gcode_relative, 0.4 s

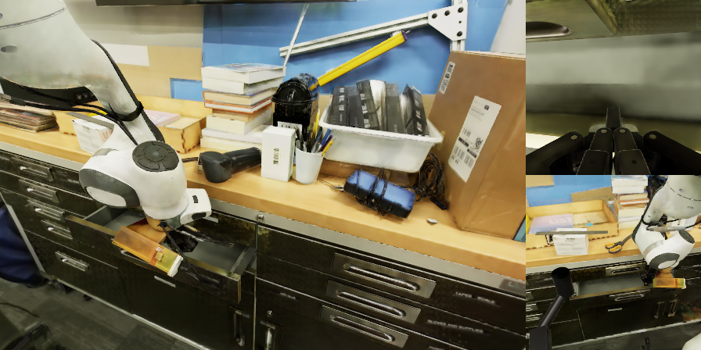R 498 68 -172, 22 28 -94, 18 -95 -24, 0. Camera 182 -379 329, 75 46 -47, 53 -85 3

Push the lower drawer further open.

G91 G1 X-62.2 Y-11.6 Z-1.0 A-1.9 B5.6 C1.4 S0.2
